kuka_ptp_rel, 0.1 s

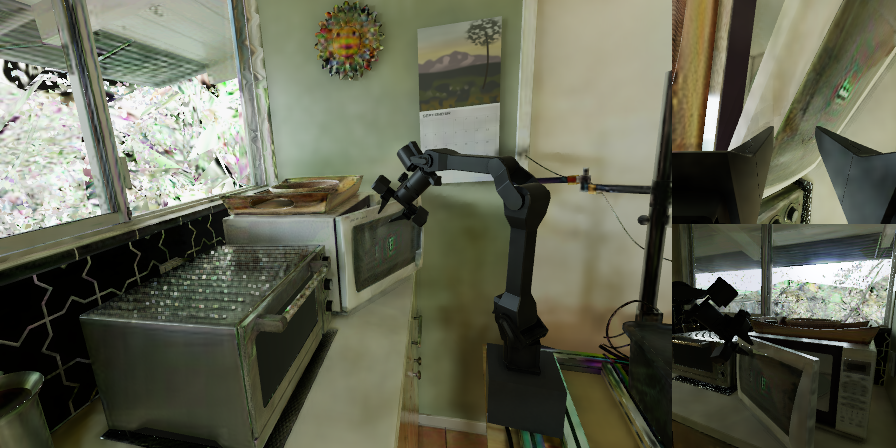R joints -39 88 92 -47 -13 53, 354 -234 282, 69 -27 -67, -72 -18 -67, 37. Camera 103 754 499, 38 -90 -22, -92 -37 -7

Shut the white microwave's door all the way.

PTP_REL {A1 -0.14, A2 1.60, A3 1.56, A4 -0.15, A5 -1.13, A6 -0.94}
GRIP(39.1)
